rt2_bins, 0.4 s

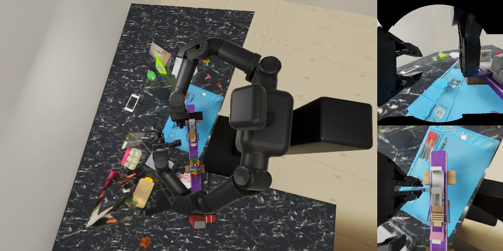R 338 -7 69, 0 0 -100, -28 96 0, 12. L 490 2 90, 35 -87 -34, -1 36 -93, 54. Camera 245 211 1259, 4 -19 -98, -98 -21 0

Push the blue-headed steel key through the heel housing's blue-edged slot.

0 125 127 128 128 128 128 244 128 128 128 128 128 128 128
